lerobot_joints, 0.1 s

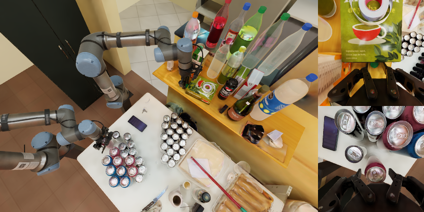R joints -26 -77 -130 -62 90 39, 273 -49 132, 0 0 -100, 41 -91 0, 86. L joints -46 -87 -91 -82 84 31, 479 549 365, 21 4 -98, 20 -98 0, 46. Camera 710 6 1180, -28 34 -90, 75 66 1
{"right_j1.pos": -25.8, "right_j2.pos": -77.3, "right_j3.pos": -130.1, "right_j4.pos": -62.3, "right_j5.pos": 90.3, "right_j6.pos": 39.0, "right_grip.pos": 99, "left_j1.pos": -45.7, "left_j2.pos": -86.5, "left_j3.pos": -90.8, "left_j4.pos": -82.4, "left_j5.pos": 83.5, "left_j6.pos": 31.3, "left_grip.pos": 53}

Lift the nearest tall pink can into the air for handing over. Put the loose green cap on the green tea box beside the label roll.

{"right_j1.pos": -25.8, "right_j2.pos": -77.3, "right_j3.pos": -130.1, "right_j4.pos": -62.2, "right_j5.pos": 90.3, "right_j6.pos": 39.0, "right_grip.pos": 50, "left_j1.pos": -45.6, "left_j2.pos": -86.5, "left_j3.pos": -90.8, "left_j4.pos": -82.4, "left_j5.pos": 83.5, "left_j6.pos": 31.3, "left_grip.pos": 7}
